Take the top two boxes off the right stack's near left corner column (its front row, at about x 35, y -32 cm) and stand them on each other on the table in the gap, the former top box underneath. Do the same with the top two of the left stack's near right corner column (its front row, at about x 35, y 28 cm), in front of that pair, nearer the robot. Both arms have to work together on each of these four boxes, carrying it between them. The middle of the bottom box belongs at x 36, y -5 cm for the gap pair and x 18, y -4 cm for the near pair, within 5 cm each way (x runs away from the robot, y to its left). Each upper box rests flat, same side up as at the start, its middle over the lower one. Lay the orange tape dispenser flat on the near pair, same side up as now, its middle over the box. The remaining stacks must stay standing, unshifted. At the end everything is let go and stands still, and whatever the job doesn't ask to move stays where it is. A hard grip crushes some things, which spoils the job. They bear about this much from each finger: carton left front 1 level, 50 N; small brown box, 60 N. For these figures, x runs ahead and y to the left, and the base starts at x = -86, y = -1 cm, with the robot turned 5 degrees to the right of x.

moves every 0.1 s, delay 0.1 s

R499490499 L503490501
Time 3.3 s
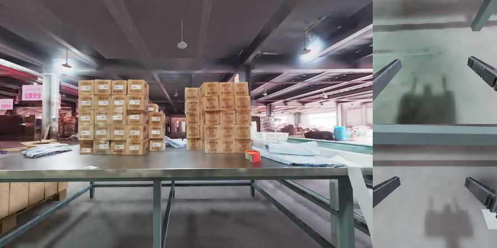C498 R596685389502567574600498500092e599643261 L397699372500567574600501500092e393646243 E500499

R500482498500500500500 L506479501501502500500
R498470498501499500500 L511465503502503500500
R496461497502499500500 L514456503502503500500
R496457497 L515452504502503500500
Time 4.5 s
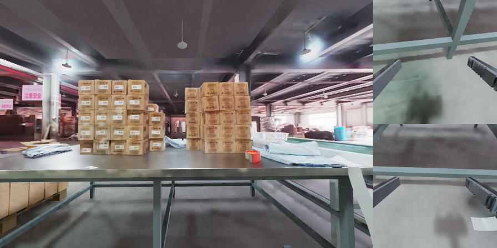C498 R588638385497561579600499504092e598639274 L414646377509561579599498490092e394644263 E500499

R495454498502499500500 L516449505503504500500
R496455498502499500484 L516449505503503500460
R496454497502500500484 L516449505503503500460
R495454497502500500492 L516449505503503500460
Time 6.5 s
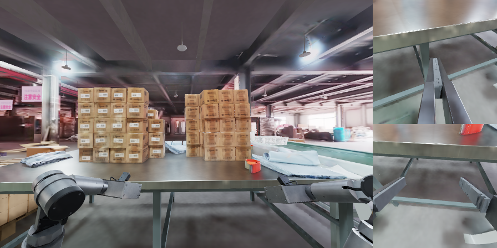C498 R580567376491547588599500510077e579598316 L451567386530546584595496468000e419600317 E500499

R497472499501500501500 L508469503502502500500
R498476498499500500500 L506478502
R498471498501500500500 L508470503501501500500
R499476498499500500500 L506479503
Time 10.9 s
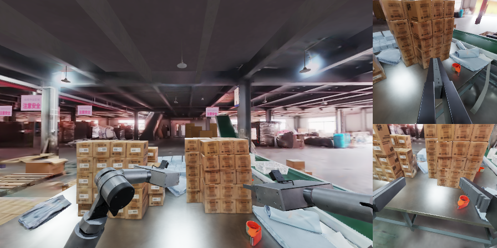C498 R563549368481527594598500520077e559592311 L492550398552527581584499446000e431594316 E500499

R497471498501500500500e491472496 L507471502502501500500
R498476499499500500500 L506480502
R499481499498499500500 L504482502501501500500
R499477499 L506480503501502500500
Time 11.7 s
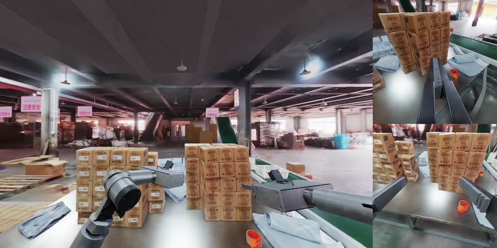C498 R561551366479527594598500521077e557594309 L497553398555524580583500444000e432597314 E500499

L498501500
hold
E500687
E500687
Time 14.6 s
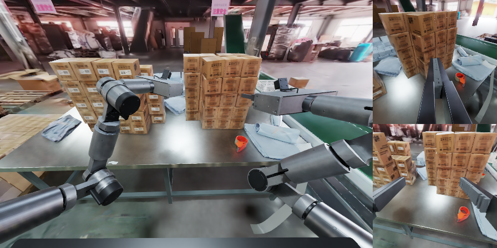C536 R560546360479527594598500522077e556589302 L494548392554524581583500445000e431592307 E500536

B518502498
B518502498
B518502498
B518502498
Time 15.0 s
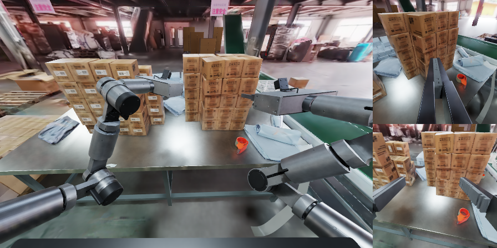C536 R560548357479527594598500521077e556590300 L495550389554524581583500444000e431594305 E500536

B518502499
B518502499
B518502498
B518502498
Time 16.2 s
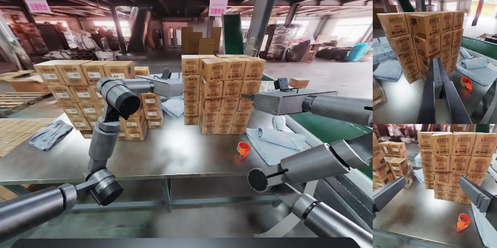C536 R561546361478527594597500523077e557588303 L495548393553524581584500445000e432592307 E500536

B518502498
B518502499
B518502499
B518502498
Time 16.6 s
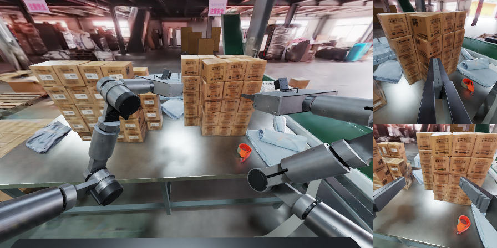C536 R558545359479527594598500521077e554587301 L493546391554524581583500444000e428590306 E500536

B518502498
B518502498
B518502498
B518502498
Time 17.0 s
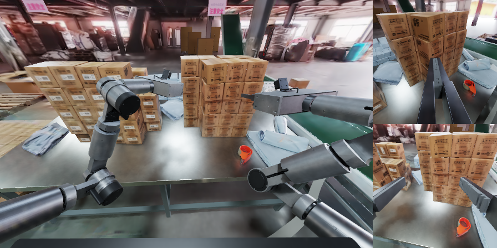C536 R564547363479527594598500521077e559590305 L499549395554524580583500444000e434593311 E500536

B518502499
B518501498
B518501498
B518502498
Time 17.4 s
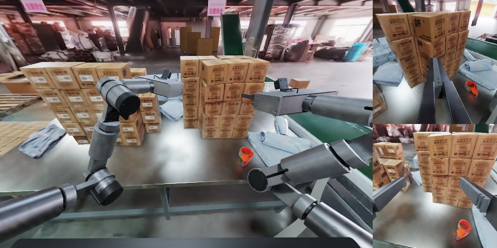C535 R559543359479527594598500521077e555585302 L494545391554524581583500444000e430589307 E500536

B519502498
B519502499
B519502498
B518502498
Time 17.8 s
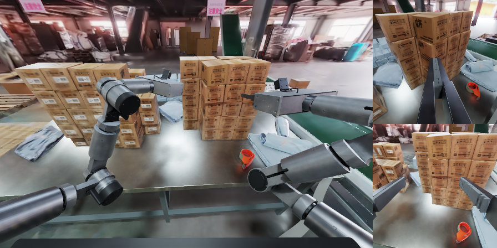C536 R561544360478527594597500523077e557587303 L496546392553524581584500445000e432590306 E500536

B518502498
B518502498
B518502498
B518502499
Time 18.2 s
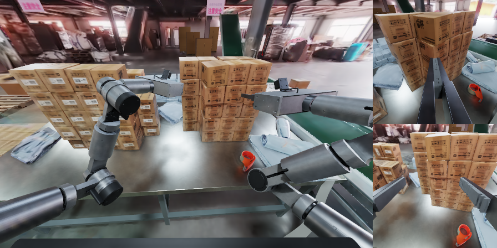C536 R555544359479527594598500522077e551587302 L490546391554524581583500444000e425590307 E500536

B518502499
B518502498
B518502498
B518502498
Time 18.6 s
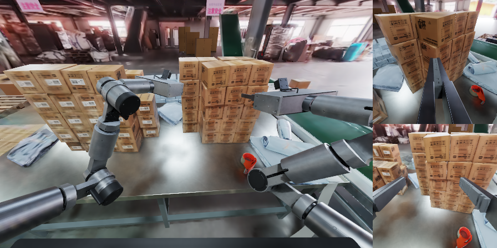C535 R559543362480527594598500521077e554585305 L494545395554524580583500444000e429589311 E500536

B518502498
B518501498
B518501499
B518502499
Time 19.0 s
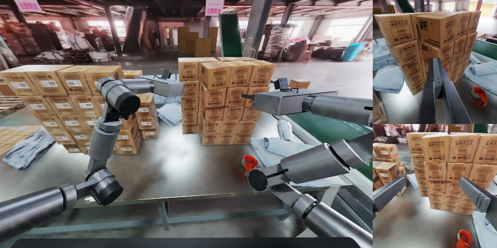C536 R560546359479527594598500522077e556588302 L495547392554524581583500444000e431592307 E500536

B518502498
B519502498
B519502498
B519502498
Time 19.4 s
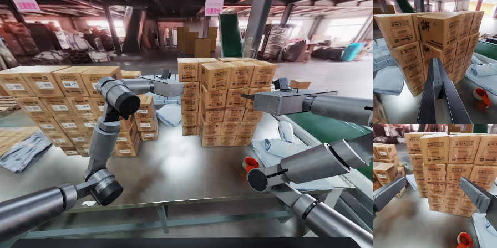C535 R561547363478527594597500522077e558589306 L496548395553524581583500445000e432593310 E500536

B518502498
B518502498
B518502498
B518502498
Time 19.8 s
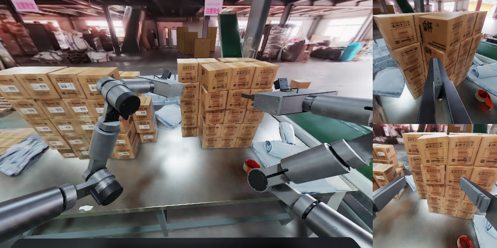C536 R561547359480527594598500521077e556590302 L496549392554524580583500444000e431593307 E500536

B518502499
B518502499
B518501498
B518501498
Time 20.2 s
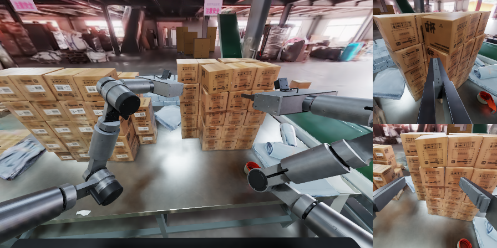C535 R560547362478527594597500522077e556590305 L495549394553524581583500445000e431593309 E500536

B518501498
B518502498
B518502498
B518502498
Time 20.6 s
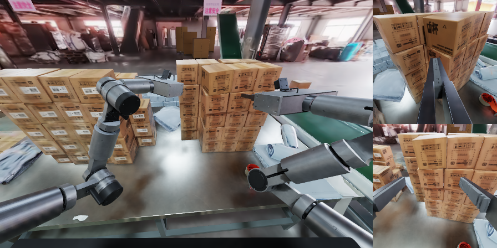C536 R562546359479527594598500521077e557588302 L497547392554524580583500444000e432591307 E500536

B518502499
B518502499
B518502498
B519501498
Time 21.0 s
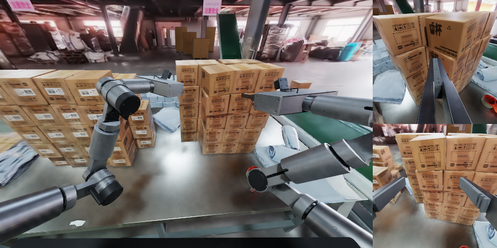C536 R565545357480527594598500521077e560587300 L500547390555524580583500444000e435591306 E500536

B519501498
B519501498
B518502498
B518501498
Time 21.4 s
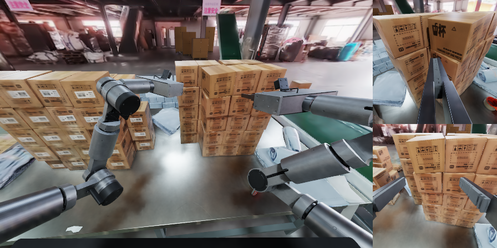C536 R561544361480527594598500521077e557586303 L497546393554524580583500444000e432590309 E500536

B518501498
B518501498
B518501499
B518501499
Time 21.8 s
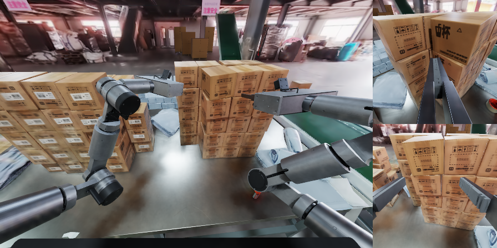C536 R561547357478527594597500522077e557590300 L496549389553524581583500445000e432593304 E500536

B518501498
B518501498
B518501498
B518501498
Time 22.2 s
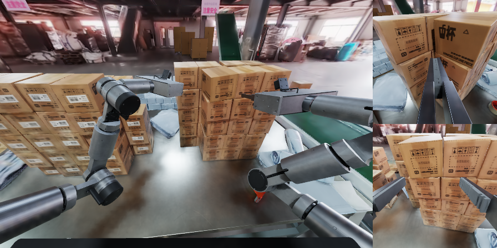C536 R563544363480527594598500521077e559587306 L498546396554524580583500444000e434590312 E500536

B518501498
B519501498
B519501498
B519501499
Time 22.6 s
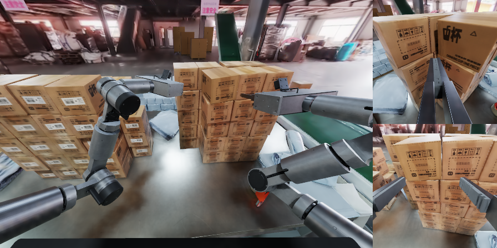C535 R562543359478527594597500522077e558586302 L496545391553524581583500445000e432589306 E500536

B518501498
B518501498
B518501498
B518501498
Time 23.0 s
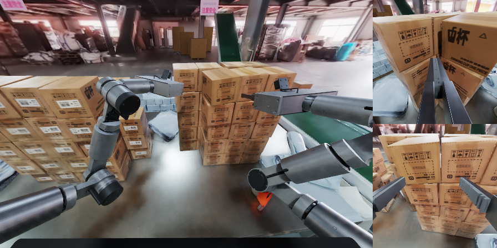C536 R560549360480527594598500521077e555592303 L495551393555524580583500443000e430595309 E500536

B513500499
B508500500
hold
hold
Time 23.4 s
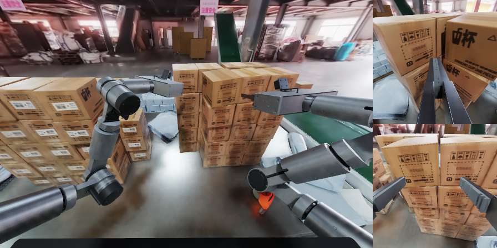C536 R561545361478527594597500523077e558587304 L496546393553524581584500446000e433590307 E500536

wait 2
R497500503 L504500504
R495501506501500500500 L507501508
R494503507 L508502510
R493503507501501500500 L509501509
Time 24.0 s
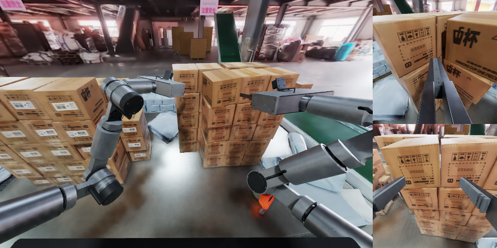C536 R560545363478527594597500523077e557589303 L498547395553525581584500446000e433590307 E500536

R493502507 L508501509
R493503507 L508501509
R493503506501500500500 L508501509
R493503506 L508501509
